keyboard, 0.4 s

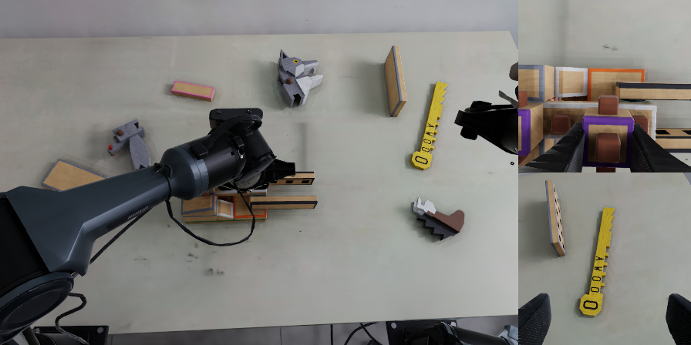R 384 485 329, 17 72 68, 97 1 -25, 80. L -14 599 281, -1 96 27, 100 0 4, 31. Camera 717, 2 90 44, 100 -2 0

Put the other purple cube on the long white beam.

R> z2 L> r2 w1 x31
